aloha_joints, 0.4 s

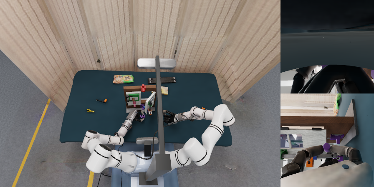R joints 49 -68 13 -86 -12 -17 84, 388 -147 92, 56 83 -1, 1 -1 -100, 13, tips 14 97 114, 5 114 148, -8 78 94, -25 82 77, -43 76 77. L joints -35 -113 -13 -74 -111 -55 174, 368 6 40, -4 -98 -17, 100 -5 3, 22, tips 18 96 115, 44 116 141, 34 75 79, 51 74 70, 61 80 51. Camera -129 49 1255, 51 -2 -86, -2 -100 0
[-0.619, -1.971, -0.223, -1.291, -1.945, -0.955, 3.034, 0.22, 0.018, 0.096, 0.115, 0.044, 0.116, 0.141, 0.034, 0.075, 0.079, 0.051, 0.074, 0.070, 0.061, 0.080, 0.051, 0.856, -1.180, 0.225, -1.509, -0.210, -0.290, 1.460, 0.13, 0.014, 0.097, 0.114, 0.005, 0.114, 0.148, -0.008, 0.078, 0.094, -0.025, 0.082, 0.077, -0.043, 0.076, 0.077]

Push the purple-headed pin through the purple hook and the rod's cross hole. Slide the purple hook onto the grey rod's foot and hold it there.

[-0.634, -1.994, -0.235, -1.280, -1.984, -0.959, 3.007, 0.00, 0.018, 0.096, 0.115, 0.044, 0.116, 0.141, 0.034, 0.075, 0.079, 0.051, 0.074, 0.070, 0.061, 0.080, 0.051, 0.856, -1.180, 0.225, -1.509, -0.210, -0.290, 1.460, 0.00, 0.014, 0.096, 0.114, 0.005, 0.114, 0.148, -0.008, 0.078, 0.094, -0.025, 0.082, 0.077, -0.043, 0.076, 0.077]
